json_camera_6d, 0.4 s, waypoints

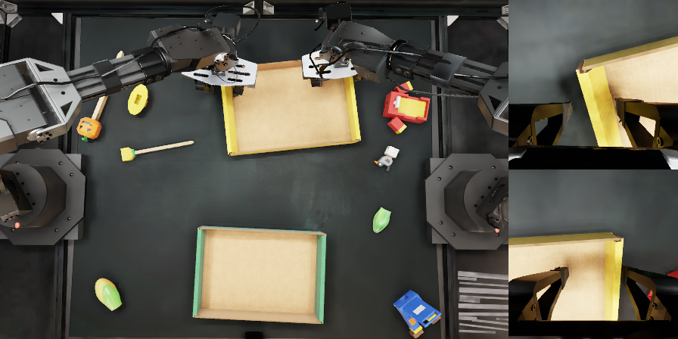R 187 -201 846, 15 6 99, 99 -9 -15, 67. L -71 -176 845, 0 9 100, 99 14 -1, 42. Camera 847, 0 -7 -100
{"right": {"position": [0.187, -0.201, 0.846], "rotation": [-0.077, -0.995, 0.069, 0.985, -0.086, -0.148], "gripper": 0.067}, "left": {"position": [-0.071, -0.176, 0.845], "rotation": [0.144, -0.985, 0.091, 0.990, 0.144, -0.011], "gripper": 0.042}}

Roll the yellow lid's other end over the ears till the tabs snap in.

{"right": {"position": [0.192, -0.195, 0.859], "rotation": [-0.067, -0.994, 0.085, 0.983, -0.080, -0.167], "gripper": 0.067}, "left": {"position": [-0.066, -0.173, 0.843], "rotation": [-0.105, -0.992, 0.073, 0.994, -0.105, 0.009], "gripper": 0.011}}
